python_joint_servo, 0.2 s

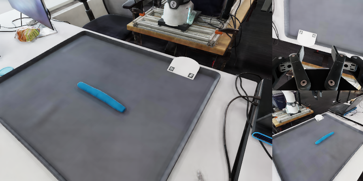R joints 5 -17 0 -137 12 119 -12, 435 87 307, -7 18 -98, 19 -96 -19, 64. Camera 892 379 474, -54 -44 -72, -57 82 -6
arm.servo_j([0.093, -0.289, 0.007, -2.391, 0.215, 2.071, -0.203])
arm.gripper.move(0.064)

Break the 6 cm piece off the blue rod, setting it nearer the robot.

arm.servo_j([0.092, -0.162, -0.027, -2.321, 0.177, 2.112, -0.405])
